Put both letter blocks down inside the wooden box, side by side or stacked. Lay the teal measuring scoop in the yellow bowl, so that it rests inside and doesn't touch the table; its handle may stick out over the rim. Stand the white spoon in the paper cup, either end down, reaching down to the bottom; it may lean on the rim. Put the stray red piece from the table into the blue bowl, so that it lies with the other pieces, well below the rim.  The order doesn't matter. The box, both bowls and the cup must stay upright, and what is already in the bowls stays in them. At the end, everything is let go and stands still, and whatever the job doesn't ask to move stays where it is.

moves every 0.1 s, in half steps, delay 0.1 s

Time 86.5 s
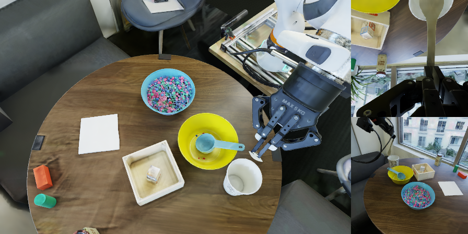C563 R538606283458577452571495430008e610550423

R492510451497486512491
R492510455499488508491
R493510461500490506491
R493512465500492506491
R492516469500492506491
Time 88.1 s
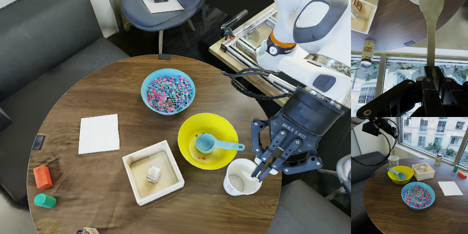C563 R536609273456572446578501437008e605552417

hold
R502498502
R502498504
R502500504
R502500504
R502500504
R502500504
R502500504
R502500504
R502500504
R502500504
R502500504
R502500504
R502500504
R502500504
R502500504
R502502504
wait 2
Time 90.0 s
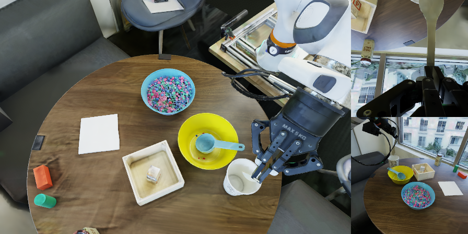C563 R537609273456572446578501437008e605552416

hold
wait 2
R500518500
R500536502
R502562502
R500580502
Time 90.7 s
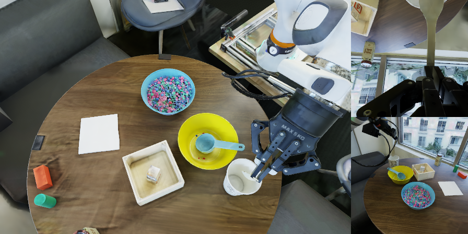C563 R537612274456572447578501437008e605552416

R498590500
R496592498
R494568496
R495558494
R495548492
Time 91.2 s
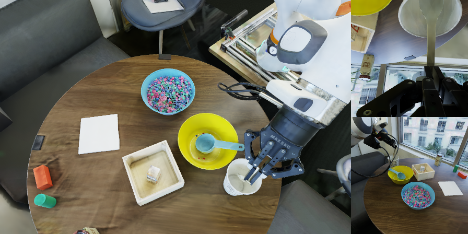C563 R538627276456573447578502437008e603553415

R495544492
R497542490
R497530490
R497526488
R495520488
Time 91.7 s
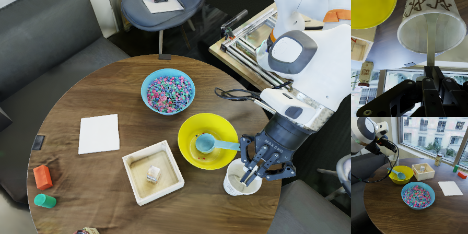C563 R538634276456572447578502437008e601553413

R495522490
R495522490
R495524490
R495524490
R495518488
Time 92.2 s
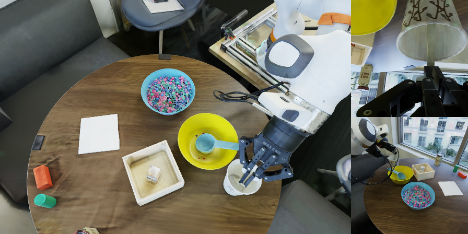C563 R539637277456572447578501437008e601554412

R495512488
R495506488
R495504488
R493504487
R493504489
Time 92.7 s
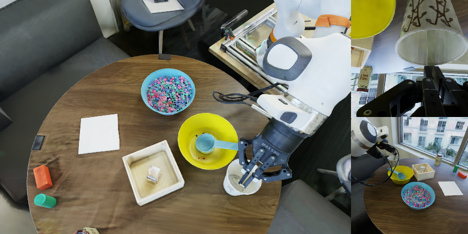C563 R539639276456572447578501437008e600554412

R495502490
R495500490
R497498492
R498496494
hold
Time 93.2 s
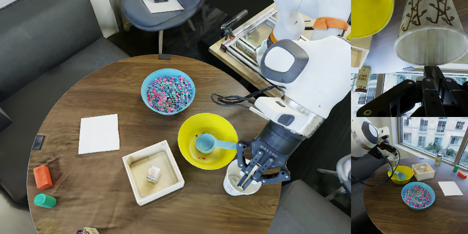C563 R538639275456572446578501437008e599555410

hold
hold
hold
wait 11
R500502504500500502515
R500502504500500502515
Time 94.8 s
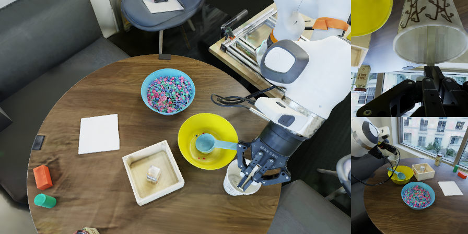C563 R538639275456572446578500438008e599555410

R500502504500500502515
R500500504500500500507
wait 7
R506490504
R507482507
R513464515
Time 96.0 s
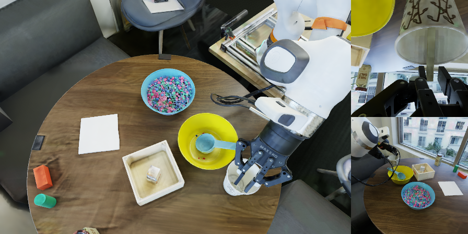C563 R538639275456572446578501437023e600555411

R518448520
R520424522
R520406522
R516410519
R513422515506498502500
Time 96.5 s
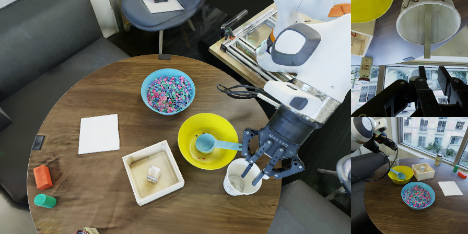C563 R540627277456571445578499437023e604552416

R509456511506498500500
R506482504506498500500
R504500500
R504508496
R504508496
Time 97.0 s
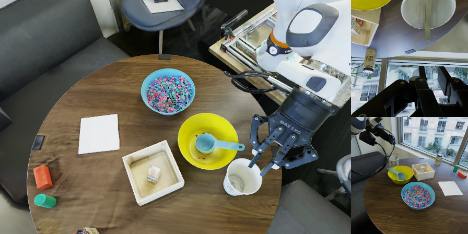C563 R540618279455571445577500437023e608551420

R504506496
R502506494
R500504494
R496502496
R494500496
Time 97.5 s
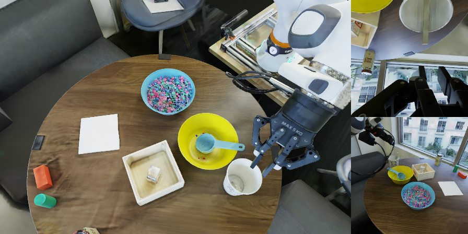C563 R542619279456572446578502438023e608551420

R492500495
R494498496
R497498494
R498498494
R500498496
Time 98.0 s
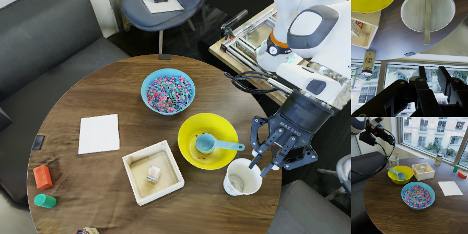C563 R541619279456572446578502437023e608551420

hold
hold
hold
hold
hold
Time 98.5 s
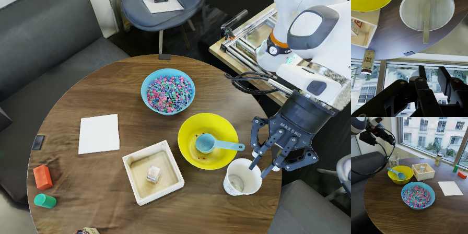C563 R541619279456572446578501438023e608551420

hold
hold
hold
hold
hold
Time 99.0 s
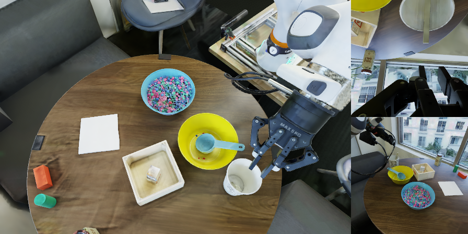C563 R541619279456572446578501438023e608551420

hold
hold
hold
hold
hold
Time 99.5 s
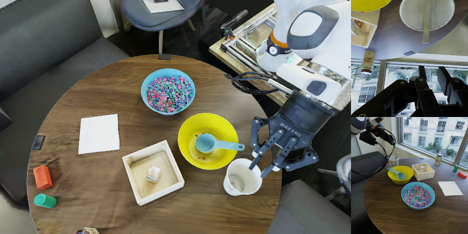C563 R541619279456572446578501438023e608551420

done
